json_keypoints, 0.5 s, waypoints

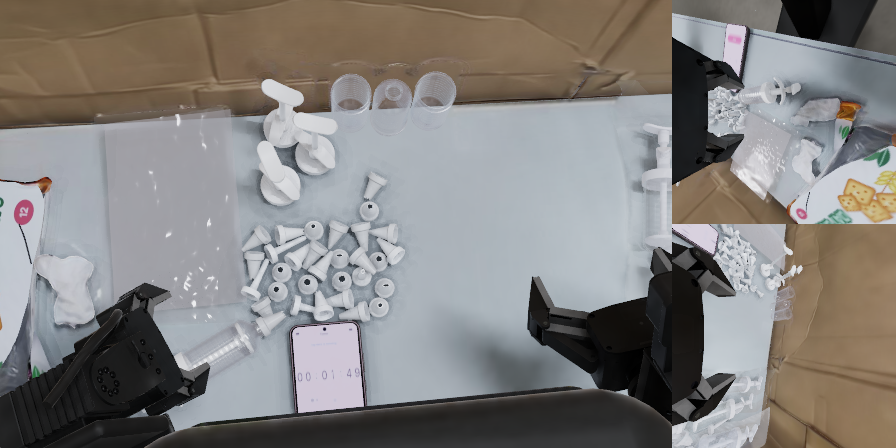R 252 -227 158, 80 13 -59, 15 -99 -1, 107. L 218 163 97, 28 -25 -93, 90 41 16, 72. Camera 162 13 920, 18 -1 -98, -8 -100 0
{"right": {"points": [156.5, -242.1, 229.0, 242.5, -164.0, 158.9, 261.8, -289.1, 157.5]}, "left": {"points": [185.0, 193.3, 208.5, 259.6, 181.9, 104.5, 177.0, 144.3, 90.0]}}

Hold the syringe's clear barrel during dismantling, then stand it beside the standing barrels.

{"left": {"points": [172.0, 185.1, 197.2, 231.3, 169.4, 84.2, 149.1, 127.4, 84.6]}}
